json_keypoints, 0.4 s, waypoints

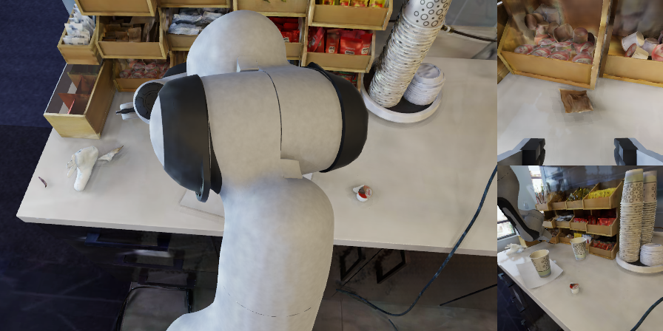R 564 268 68, 58 20 -79, 31 -95 -2, 52. Camera -6 4 804, 49 5 -87, 9 -100 0
{"arm": {"points": [494.2, 243.6, 162.5, 552.9, 302.0, 68.4, 575.0, 233.1, 67.2]}}

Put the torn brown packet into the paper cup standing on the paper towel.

{"arm": {"points": [509.9, 254.1, 154.0, 571.8, 312.5, 61.6, 594.5, 242.1, 62.0]}}
